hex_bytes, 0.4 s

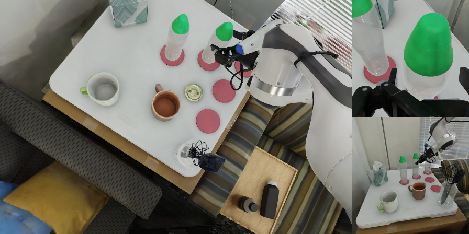R 250 697 373, -48 60 64, 81 0 59, 84. Camera 852, 14 97 17, 99 -14 0

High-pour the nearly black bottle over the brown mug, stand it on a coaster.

8068018017F77FD809000
